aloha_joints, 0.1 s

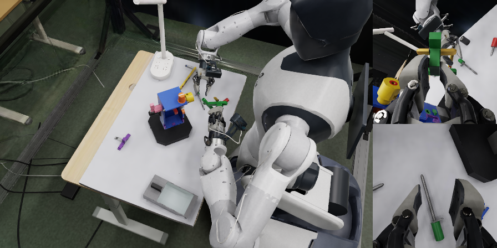R joints -16 -31 -12 -88 -82 -52 -34, 367 -141 73, -16 79 -59, 91 35 23, 38. L joints 69 -30 -15 -122 106 16 21, 255 4 197, 26 -97 5, -54 -19 -82, 13. Camera 110 743 1244, 19 -51 -84, -94 -35 0
[1.199, -0.516, -0.266, -2.127, 1.857, 0.282, 0.375, 0.10, -0.284, -0.536, -0.217, -1.535, -1.426, -0.904, -0.587, 0.30]

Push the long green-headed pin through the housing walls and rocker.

[1.199, -0.516, -0.266, -2.127, 1.857, 0.281, 0.375, 0.00, -0.215, -0.611, -0.268, -1.405, -1.672, -0.948, -0.771, 0.31]
